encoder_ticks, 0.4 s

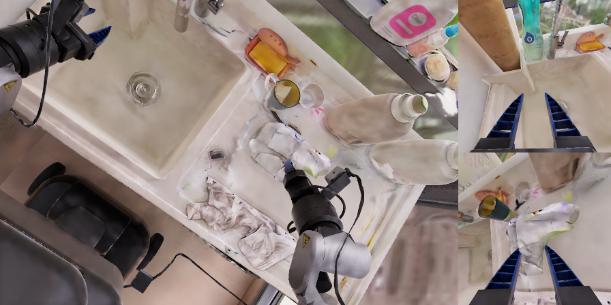R joints -15 -73 3 -106 105 -62 125, 455 -354 100, 54 21 -81, -16 -93 -34, 46. L joints -3 10 6 -138 -167 -78 -84, 440 230 110, 82 -9 -56, -14 -99 -4, 45. Camera 245 -72 848, 18 -16 -97, 58 -78 24
1881,1214,2084,842,3240,1346,3467,46,2008,2160,2117,476,153,1155,1088,45

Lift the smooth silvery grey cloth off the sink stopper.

1893,1215,2065,863,3219,1347,3429,1,2009,2160,2117,476,153,1155,1088,46
